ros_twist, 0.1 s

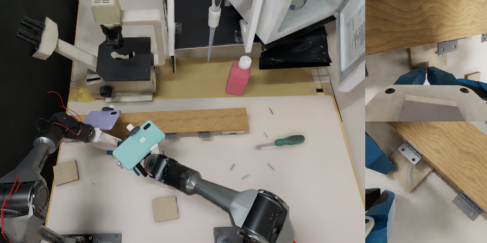R 267 83 43, 37 33 -87, 68 -73 1, 3. L 312 129 24, 2 -60 -80, -7 -80 60, 2. Camera 31 -43 973, 38 -2 -92, -4 -100 1

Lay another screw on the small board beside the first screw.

right_twist: {linear: {x: 0.055, y: -0.001, z: 0.005}, angular: {x: 0.02, y: 0.02, z: 0.01}}
right_gripper: {position: 0.001}
left_twist: {linear: {x: 0.000, y: 0.000, z: 0.000}, angular: {x: 0.00, y: 0.00, z: 0.00}}
left_gripper: {position: 0.002}
